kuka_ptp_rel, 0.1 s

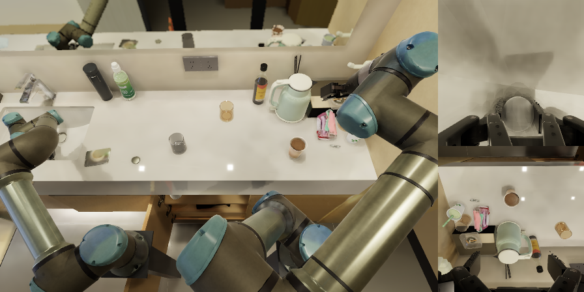R joints 45 -126 111 -96 -71 -40, 377 -377 509, 46 0 -89, 2 100 1, 87. L joints 130 -12 46 -111 -84 32, 495 933 -147, -24 -5 -97, -14 99 -1, 41. Camera -114 -45 1078, 50 3 -87, 1 -100 -2

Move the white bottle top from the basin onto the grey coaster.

L: PTP_REL {A1 -0.38, A2 -2.19, A3 1.02, A4 1.16, A5 -0.06, A6 -0.36}
L: GRIP(1.3)
